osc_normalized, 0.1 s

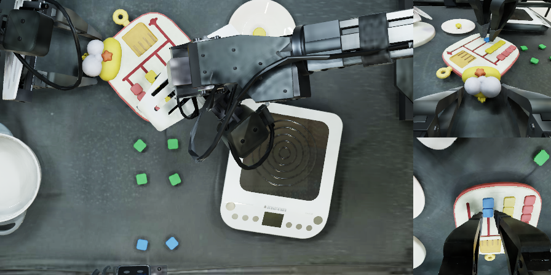R -37 -63 39, 0 5 -100, -66 75 3, 13. L -10 58 18, -14 -87 -47, -99 14 5, 52. Camera -114 -1 884, 0 -11 -99, 0 -99 11

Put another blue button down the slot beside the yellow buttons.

[-0.003, 0.008, -0.006, 0.000, 0.000, 0.000, 1.00, 0.001, 0.002, -0.003, 0.000, 0.000, 0.000, 0.54]
